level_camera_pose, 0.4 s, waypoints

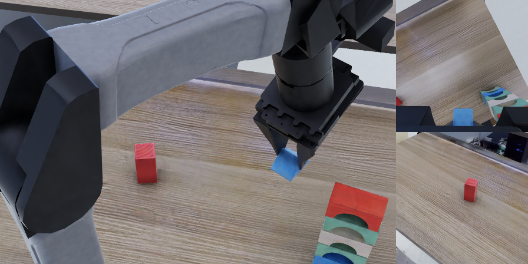R 107 580 466, 21 94 25, 77 -1 -64, 25. Camera 764, 0 76 65, 100 0 0
R527645366521594525577499436025

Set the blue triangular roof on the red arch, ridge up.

R531634358533594505514500401015
